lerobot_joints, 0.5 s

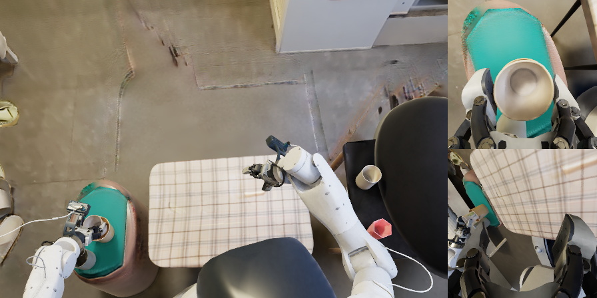R joints -60 -62 57 -95 -21 57 73, 462 -78 226, 22 49 -84, -34 -77 -54, 82. L joints 104 -33 -72 -76 39 -18 -12, 378 487 90, 63 -18 -75, -26 -97 1, 71. Camera 58 41 1375, 41 -2 -91, -7 -100 -1
{"right_j1.pos": -59.6, "right_j2.pos": -62.2, "right_j3.pos": 57.0, "right_j4.pos": -94.6, "right_j5.pos": -20.7, "right_j6.pos": 57.0, "right_j7.pos": 73.4, "right_grip.pos": 65, "left_j1.pos": 104.1, "left_j2.pos": -32.6, "left_j3.pos": -71.9, "left_j4.pos": -76.2, "left_j5.pos": 38.9, "left_j6.pos": -17.8, "left_j7.pos": -11.9, "left_grip.pos": 56}

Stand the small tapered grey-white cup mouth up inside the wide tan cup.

{"right_j1.pos": -59.6, "right_j2.pos": -62.2, "right_j3.pos": 57.0, "right_j4.pos": -94.6, "right_j5.pos": -20.7, "right_j6.pos": 57.0, "right_j7.pos": 73.4, "right_grip.pos": 66, "left_j1.pos": 101.1, "left_j2.pos": -35.5, "left_j3.pos": -69.8, "left_j4.pos": -71.7, "left_j5.pos": 41.5, "left_j6.pos": -19.1, "left_j7.pos": -10.5, "left_grip.pos": 55}
